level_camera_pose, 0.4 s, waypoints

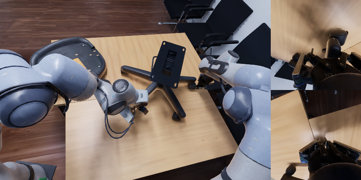R 559 874 618, -10 99 2, -4 2 -100, 14. L 128 854 420, 37 91 17, -68 14 72, 88. Camera 912, 10 84 54, 99 -12 0
R640719404490599502496502400014 L532714355537591517432514572088

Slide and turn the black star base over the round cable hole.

R636721409481598501499501400014 L529712352538591518428517567088
